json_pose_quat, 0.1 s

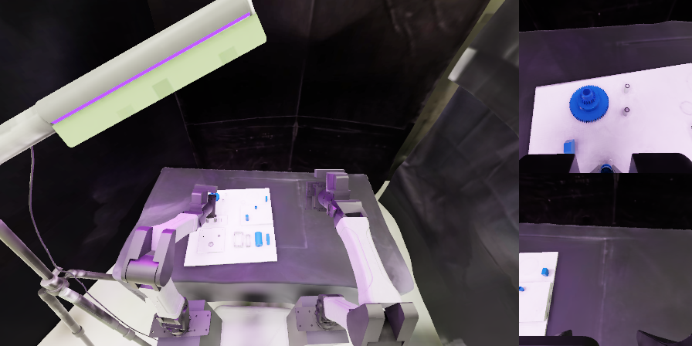R 335 -255 225, 75 -1 -66, -2 -100 -1, 74. L 430 189 42, 75 -11 -65, -14 -99 0, 10. Camera -102 -9 882, 67 -3 -74, -3 -100 1
{"right": {"position": [0.335, -0.255, 0.225], "rotation": [0.000, 0.911, -0.010, 0.413], "gripper": 0.074}, "left": {"position": [0.430, 0.189, 0.042], "rotation": [0.030, 0.905, -0.066, 0.419], "gripper": 0.010}}

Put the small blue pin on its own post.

{"left": {"gripper": 0.005}}
